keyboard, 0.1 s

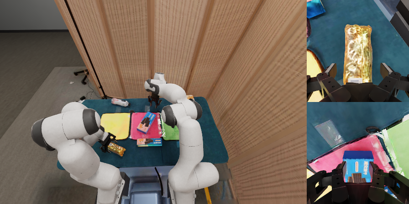R 6 966 739, -15 94 -31, 89 -1 -46, 44. L -330 1051 370, 46 86 -21, -42 0 -91, 85. Camera 1087, 0 78 63, 100 0 0

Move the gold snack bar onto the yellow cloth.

L> x31
